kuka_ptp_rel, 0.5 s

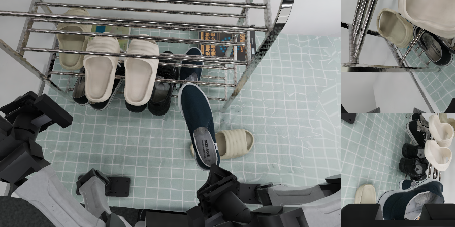R joints 107 73 87 -80 44 -16, 63 -69 304, 59 48 -65, 66 17 73, 14. L joints 45 50 68 -53 28 87, 213 462 313, 84 19 -51, -38 -45 -80, 54. Camera 23 48 915, 30 1 -96, 5 -100 0

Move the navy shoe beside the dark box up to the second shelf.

R: PTP_REL {A1 -18.44, A2 -0.60, A3 -5.29, A4 17.42, A5 -2.87, A6 -10.75}
R: GRIP(0.0)
L: GRIP(54.4)
